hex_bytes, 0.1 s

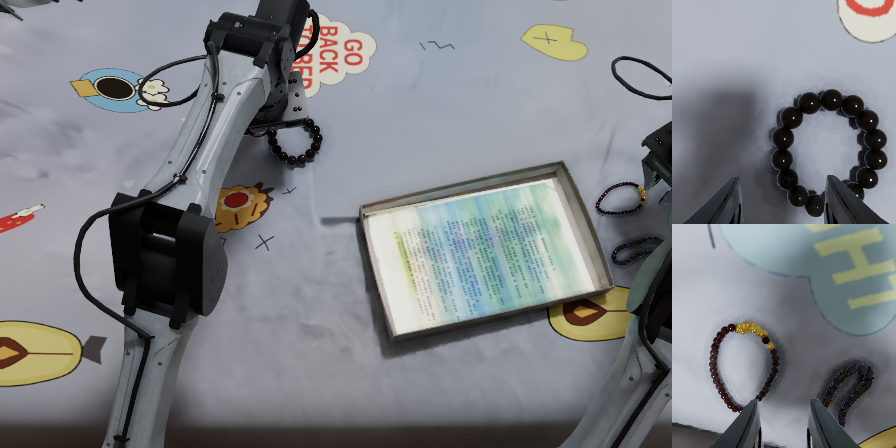R 436 773 414, 0 100 0, 54 0 -84, 24. L -91 786 531, -5 96 27, 98 0 19, 42. Camera 873, 0 91 43, 100 0 0

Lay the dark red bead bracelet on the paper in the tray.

7DC80585E7EC7DC821BE87E37F98688137D5812914
